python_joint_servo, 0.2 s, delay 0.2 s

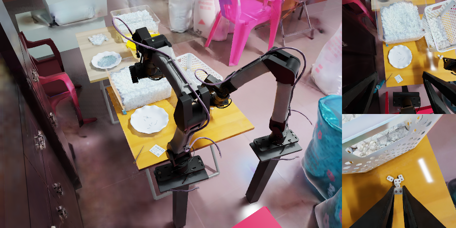R joints 41 99 48 -18 25 48, 305 -61 48, 52 -11 -85, -20 -98 0, 15. L joints 13 74 91 -79 5 12, 274 275 319, 47 1 -88, -1 -100 -1, 90. Camera -559 448 991, 66 -21 -72, -31 -95 -1
right.servo_j([0.715, 1.727, 0.835, -0.322, 0.438, 0.833])
right.gripper.move(0.015)
left.servo_j([0.221, 1.292, 1.585, -1.377, 0.095, 0.208])
left.gripper.move(0.090)

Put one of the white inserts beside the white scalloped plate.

right.servo_j([0.733, 1.662, 0.819, -0.302, 0.326, 0.594])
right.gripper.move(0.013)
